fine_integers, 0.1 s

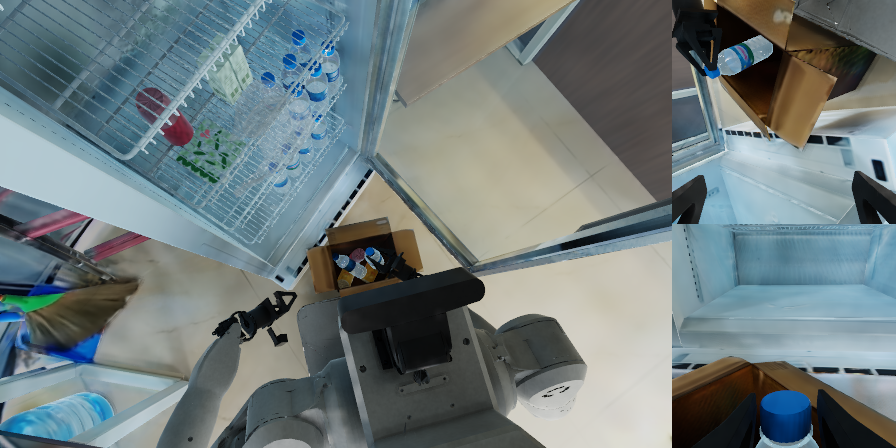R 299 -74 439, 72 70 1, 70 -72 -1, 37. L 208 235 530, 23 -70 -67, -22 64 -74, 89. Camera 169 86 1746, 19 -5 -98, -25 -97 0
29852,-7434,43915,-17626,-7093,-17698,3713,20764,23473,52995,-4477,27311,-12063,8883

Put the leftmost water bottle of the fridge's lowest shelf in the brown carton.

29823,-7277,43920,-17606,-7263,-17624,7861,20748,23470,52985,-4476,27321,-12065,8882
